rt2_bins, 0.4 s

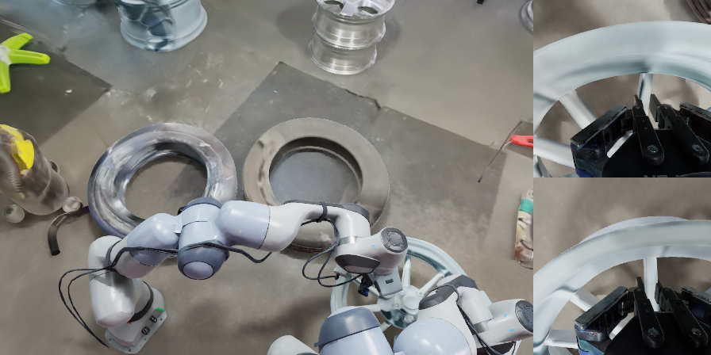R 302 -635 166, 0 9 -100, -97 25 2, 17. L 347 -367 160, -2 -2 -100, 100 -8 -2, 17. Camera -90 -215 1337, 48 22 -85, 42 -91 0

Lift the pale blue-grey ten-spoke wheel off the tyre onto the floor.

0 128 128 83 128 128 128 255 128 129 83 128 129 129 255
